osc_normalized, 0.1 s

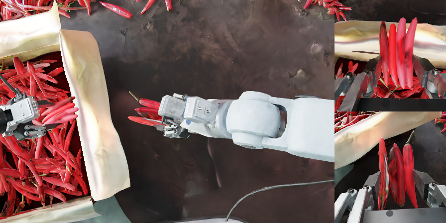R 309 -15 274, 22 57 -79, 94 -34 2, 52. L 336 225 275, 14 -61 -78, -97 -24 1, 47. Camera 167 -20 1242, 15 -2 -99, -11 -99 0

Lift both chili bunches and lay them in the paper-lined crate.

[-0.035, 0.073, -0.002, 0.006, 0.005, 0.013, 0.07, 0.031, 0.071, 0.000, 0.000, 0.000, 0.000, 0.19]
